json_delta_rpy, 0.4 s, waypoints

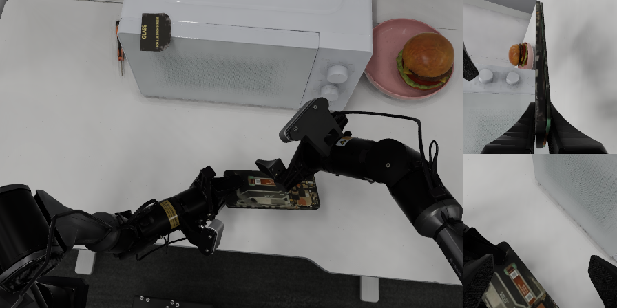R 294 -80 212, 35 61 -71, 81 -57 -9, 98. L 242 -8 124, 57 -76 -30, -34 11 -93, 9. Camera 6 -22 942, 34 3 -94, 9 -100 0

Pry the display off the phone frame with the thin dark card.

{"right": {"position": {"x": 33.9, "y": 29.9, "z": 52.9}, "rotation": {"roll": 13.8, "pitch": -0.2, "yaw": -16.8}, "grip": 0.99}, "left": {"position": {"x": 4.6, "y": -0.5, "z": -6.3}, "rotation": {"roll": -8.5, "pitch": 16.4, "yaw": 10.1}, "grip": 0.02}}
